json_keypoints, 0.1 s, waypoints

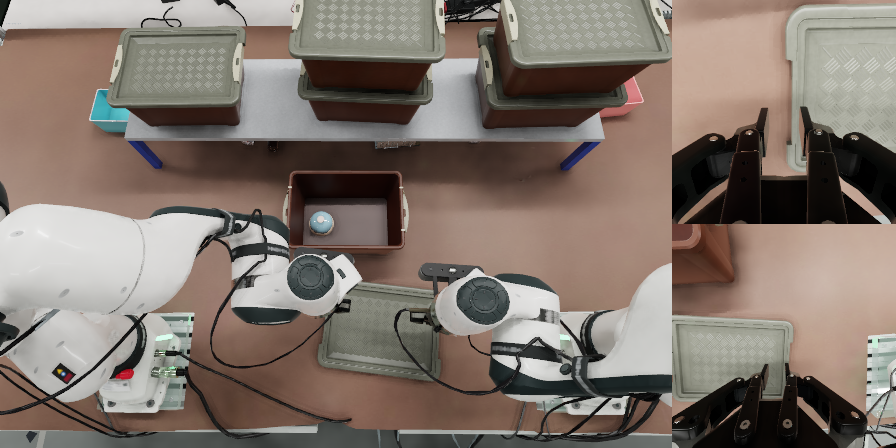R 44 -170 99, 2 -2 -100, -7 -100 2, 30. L 75 90 95, -1 2 -100, -14 -99 -1, 28. Camera -43 32 1036, 32 2 -95, 0 -100 -3
{"right": {"points": [41.3, -168.2, 219.3, 46.0, -145.4, 99.0, 42.4, -195.2, 99.8]}, "left": {"points": [75.8, 88.5, 215.0, 71.8, 66.7, 94.7, 78.6, 114.0, 95.4]}}

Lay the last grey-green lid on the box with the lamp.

{"right": {"points": [21.9, -188.0, 186.9, 25.1, -162.3, 67.0, 19.9, -213.1, 66.8]}, "left": {"points": [50.0, 79.0, 187.8, 46.9, 55.9, 67.7, 52.3, 103.1, 67.9]}}
